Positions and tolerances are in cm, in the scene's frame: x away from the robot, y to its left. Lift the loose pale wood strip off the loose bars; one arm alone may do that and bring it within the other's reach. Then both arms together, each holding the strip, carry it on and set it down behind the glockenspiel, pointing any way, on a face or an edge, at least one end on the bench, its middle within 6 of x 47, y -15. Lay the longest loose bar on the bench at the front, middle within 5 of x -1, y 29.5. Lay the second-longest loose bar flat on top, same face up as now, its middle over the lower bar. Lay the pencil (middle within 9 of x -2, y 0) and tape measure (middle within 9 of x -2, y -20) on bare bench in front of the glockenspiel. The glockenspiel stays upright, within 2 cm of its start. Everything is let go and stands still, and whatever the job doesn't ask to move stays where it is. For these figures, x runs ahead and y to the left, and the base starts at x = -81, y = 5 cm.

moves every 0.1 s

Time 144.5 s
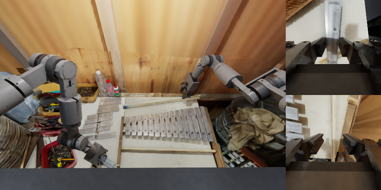C554 R573712405489599508484491598049e607608330 L437731293500600501457501410033e435578330 E500554

L504501489500504500490
L505501488500503500490e503506496
L506501487500503500490e502507496
L504501490
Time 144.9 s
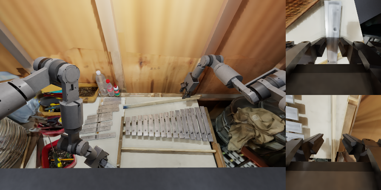C554 R573712405489599508484491598049e607608330 L439732288500600502453501412033e437580328 E500554

L504501491500502500490
L506501489
L507501487500503500490
L505501490e498507498
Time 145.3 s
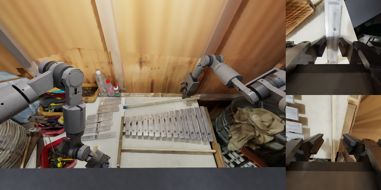C554 R573712405489599508484491598049e607608330 L442732284500600502449502414033e440581325 E500554

L502503495e491508502
L500504497
L501504498
L501505500
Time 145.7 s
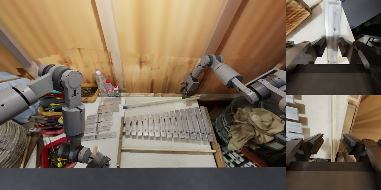C554 R573712405489599508484491598049e607608330 L442733282500600501450501414033e438584325 E500554

L500503500500501500518e491505503
L499501500500501500518e492504504
L499500500500499500517
L500500500500500500508
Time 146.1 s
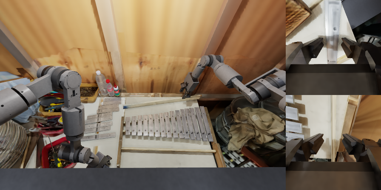C554 R573712405489599508484491598049e607608330 L442734282500600502448502414048e437585326 E500554

hold
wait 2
L500492500
L500484500
L497478507
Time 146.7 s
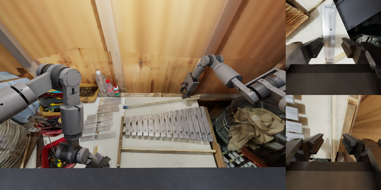C554 R573712405489599508484491598049e607608330 L441730281500600500448500414048e436582327 E500554

L494474515e485478518
L492474520e481476520
L491475521
L495486513
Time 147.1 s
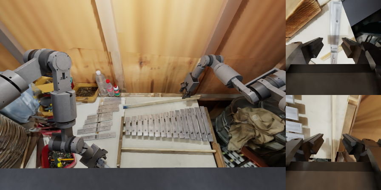C554 R573712405489599508484491598049e607608330 L438719288500600501449501414048e431573334 E500554

L499497505
hold
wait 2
L498503509500496501500e496499503
L492511532500485502500e485496508
